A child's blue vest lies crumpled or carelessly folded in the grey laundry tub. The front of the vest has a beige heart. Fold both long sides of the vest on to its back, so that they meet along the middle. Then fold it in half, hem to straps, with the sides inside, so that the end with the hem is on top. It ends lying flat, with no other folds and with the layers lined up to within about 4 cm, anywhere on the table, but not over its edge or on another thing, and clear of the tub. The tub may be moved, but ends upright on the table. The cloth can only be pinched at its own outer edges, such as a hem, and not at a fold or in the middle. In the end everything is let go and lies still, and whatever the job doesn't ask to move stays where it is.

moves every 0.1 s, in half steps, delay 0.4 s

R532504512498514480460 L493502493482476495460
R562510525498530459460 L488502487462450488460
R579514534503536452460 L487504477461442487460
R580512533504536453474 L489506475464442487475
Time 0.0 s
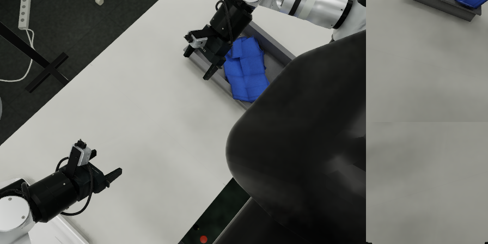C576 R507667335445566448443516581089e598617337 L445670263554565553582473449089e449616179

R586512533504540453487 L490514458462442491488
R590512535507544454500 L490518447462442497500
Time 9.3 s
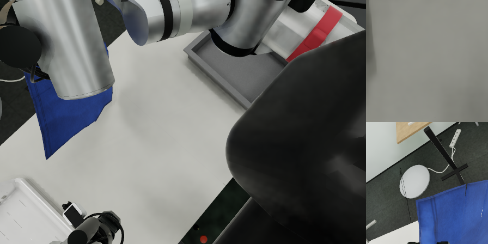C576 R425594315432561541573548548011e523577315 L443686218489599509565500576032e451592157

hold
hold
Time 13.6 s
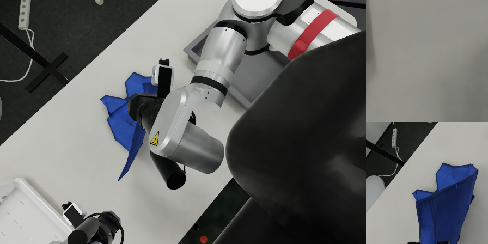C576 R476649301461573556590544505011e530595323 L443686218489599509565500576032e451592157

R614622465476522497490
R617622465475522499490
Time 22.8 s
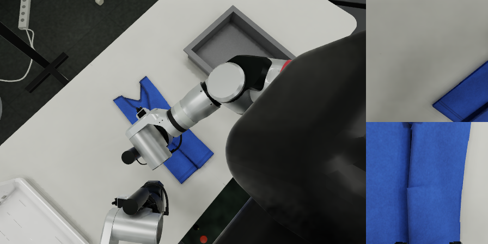C576 R484712293511595530572471564033e527619301 L479705240511597521495479598035e468630164

R558516466478566517500e576546534 L538516522496472490500
R562524458478568514500e582558520 L543518521495472488500
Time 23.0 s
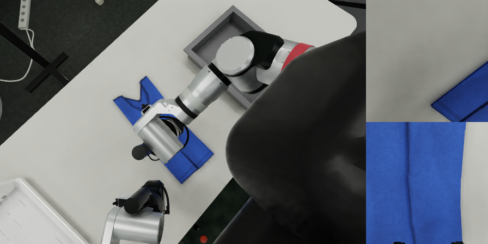C576 R487706293504597522579483559035e532617312 L480705240512597521491480598035e469631164

R566526457477568510500 L543518521493472490500e547538522
R566524457474568507500 L544516522492470488500e550536523
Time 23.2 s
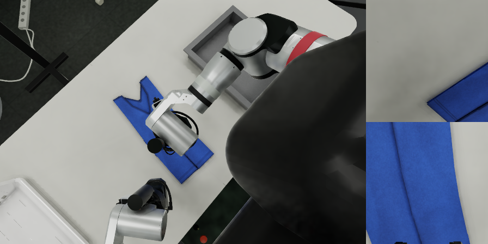C576 R492704291498599515589495545032e538617320 L482706242512597520483482597035e471634166

R565524458474568507500 L544516522494470487500
R565526458474570504500 L541516522493470490500
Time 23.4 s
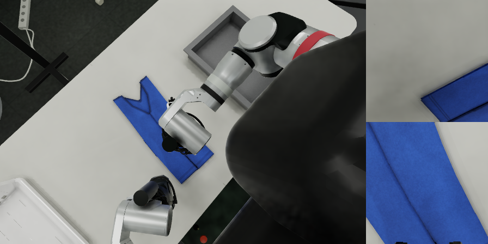C576 R497706287494599509598504521032e545621323 L486708244513597520472484595035e475637168

R566526457472568501500e607552479 L541516522493470490500
R566524457470568500500e613550471 L544516522493472490500
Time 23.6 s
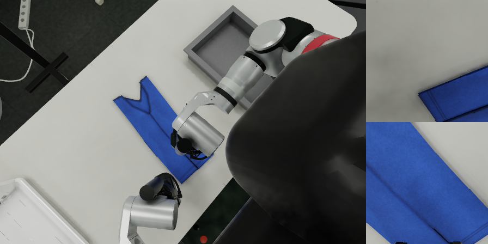C576 R503708282491600502599510495032e553626324 L490710246515597519462488592035e479641170

R569526457468570497500 L543516521492472491500
R545518476480538496500 L530510513496484493500
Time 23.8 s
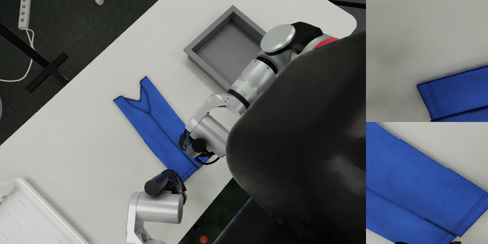C576 R508710278487599496594511468032e562631324 L494711248516597519451492587035e483644172

R521508497496510496500 L512502505
R501500507
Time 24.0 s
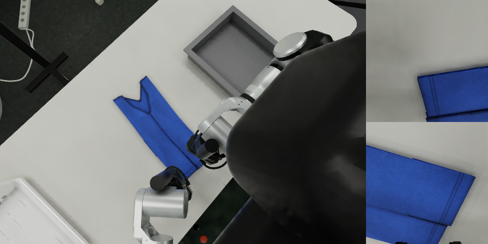C576 R513712273483598489583508444032e572636322 L498713251517597518441496581035e488646175

R503500506
R503500503
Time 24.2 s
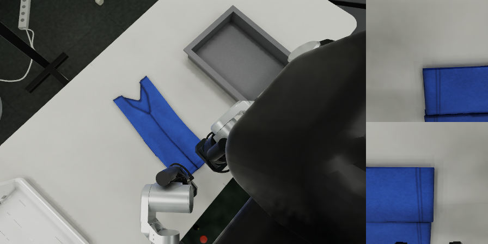C576 R519714268481597483569501427032e580639319 L501714252519597517434499575035e491648177

R501502504
R501502504
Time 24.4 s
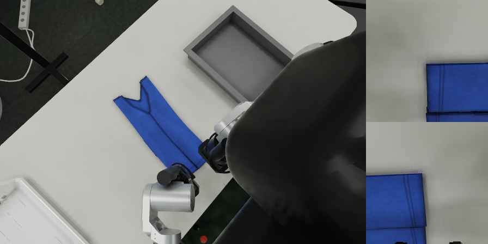C576 R520715268481597482567499426032e582640319 L502715253519597518433500574035e492648177

hold
hold
hold
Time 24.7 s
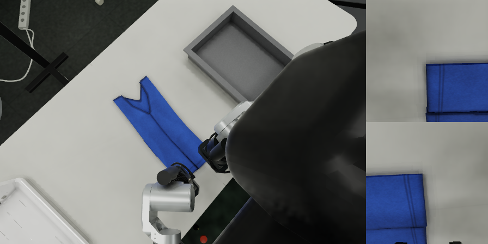C576 R520715268481597482567500426032e582640319 L502715253519596518433500574035e492648177

R504530513501498501500 L498530504500498500500
R506560524501496501500 L495560507
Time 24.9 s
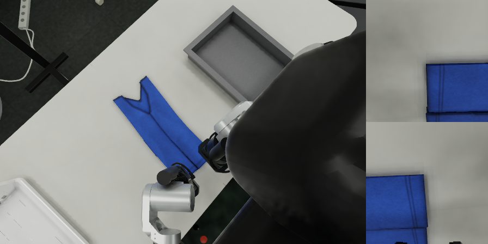C576 R520715268481597482567500426032e583640319 L502715253520596518433500574035e492648177

R512564522 L497562503499498501500
R509554513 L499552501
R503530500499498499469 L501528501500500500465
R501510499500498500469 L501508501500500500465
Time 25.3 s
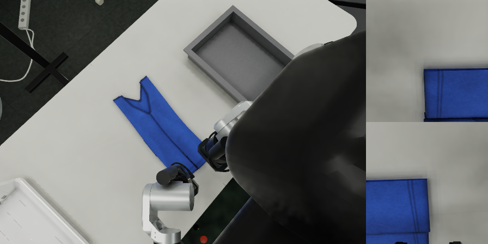C576 R520719270480596482568500426032e583640318 L502719253519596518433500574035e492648178

R497500497499500501483e505504493 L503500503500500500480
R499500499499500501489 L503500503500500500489
